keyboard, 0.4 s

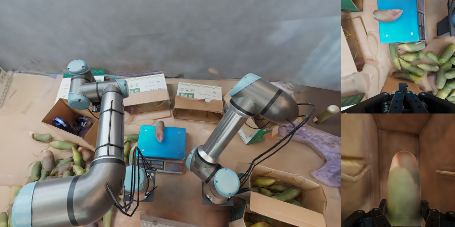R 551 1131 676, 0 100 1, -95 0 -31, 64. L -365 819 516, 0 100 0, -15 0 -99, 1. Camera 1272, -1 86 51, 100 1 0

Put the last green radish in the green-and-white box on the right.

R> f10 s1 z13 L> x1
